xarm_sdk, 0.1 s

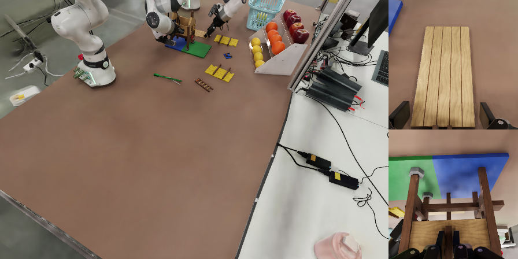R 212 -46 136, -8 82 -56, -100 -9 1, 13. L 292 218 16, -58 -10 -81, -18 98 1, 89. Camera 861 -1141 862, -23 53 -82, 88 47 6
right.set_servo_cartesian([212.0, -46.3, 136.2, 178.5, 55.9, -86.0])
right.set_gripper_position(128)
left.set_servo_cartesian([292.5, 218.0, 16.5, 179.6, -35.7, -169.6])
left.set_gripper_position(847)

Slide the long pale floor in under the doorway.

right.set_servo_cartesian([212.0, -46.3, 136.3, 178.7, 55.8, -85.9])
right.set_gripper_position(130)
left.set_servo_cartesian([292.6, 215.9, 7.6, 180.1, -36.0, -169.9])
left.set_gripper_position(850)
